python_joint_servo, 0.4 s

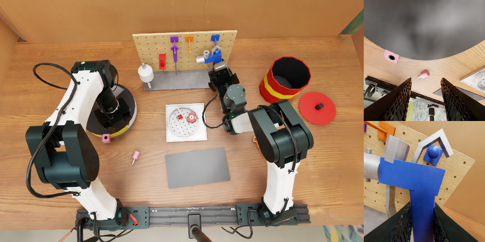R joints 17 127 52 76 10 -26, 527 -119 136, 99 12 2, 10 -90 43, 28. L joints 1 114 90 -83 3 -30, 305 246 103, -29 -6 -95, 52 -85 -10, 46. Camera 68 26 801, 34 0 -94, -3 -100 -1
right.servo_j([0.303, 2.211, 0.915, 1.321, 0.171, -0.445])
right.gripper.move(0.028)
left.servo_j([0.021, 1.994, 1.576, -1.453, 0.053, -0.531])
left.gripper.move(0.046)

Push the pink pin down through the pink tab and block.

right.gripper.move(0.000)
left.servo_j([-0.072, 1.950, 1.473, -1.437, -0.008, -0.229])
